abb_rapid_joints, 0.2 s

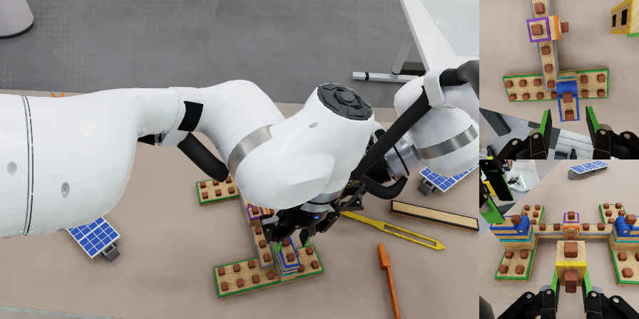R joints 15 13 -8 -126 63 105 -138, 456 -154 70, -27 82 -50, 95 31 0, 31. L joints -51 12 -8 -104 4 113 -77, 321 -98 123, -2 7 -100, 32 -94 -8, 49. Camera 7 -29 738, 63 5 -77, 8 -100 0
T_ROB_R: MoveAbsJ [14.5,12.5,-7.9,-126.1,62.6,104.6,-138.0], vmax, fine, tool0;
T_ROB_R: g_MoveTo 31.4;
T_ROB_L: MoveAbsJ [-50.5,12.2,-8.2,-103.7,4.2,112.5,-77.1], vmax, fine, tool0;
T_ROB_L: g_MoveTo 49.3;

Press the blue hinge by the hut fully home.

T_ROB_R: g_MoveTo 0.3;
T_ROB_L: MoveAbsJ [-50.3,11.6,-8.2,-106.0,3.9,115.4,-76.9], vmax, fine, tool0;
T_ROB_L: g_MoveTo 49.6;
